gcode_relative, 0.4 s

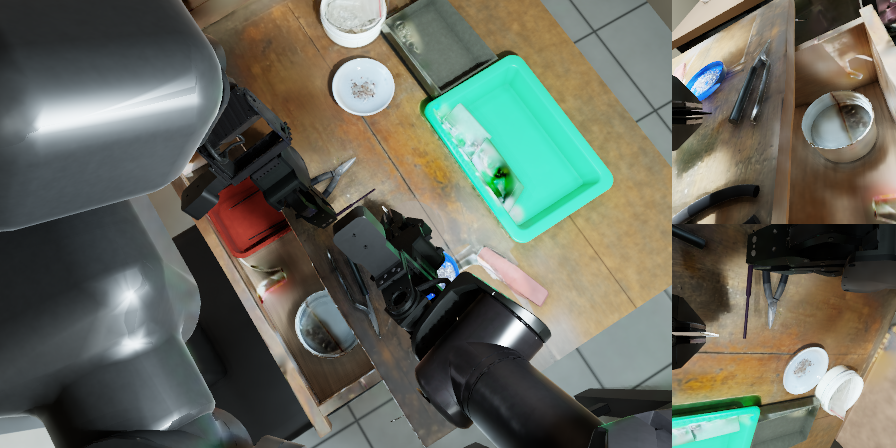R 309 -84 105, 30 65 -70, 91 3 42, 2. L 236 -19 70, 30 -64 -71, 28 77 -58, 4. Camera 126 -227 961, 13 21 -97, 85 -52 0

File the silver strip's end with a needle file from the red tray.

T1 G91 G1 X7.6 Y-30.1 Z-15.8 A-11.8 B6.5 C-0.6 S0.0
T2 G91 G1 X-4.5 Y41.9 Z-7.1 A12.6 B7.1 C4.8 S0.0
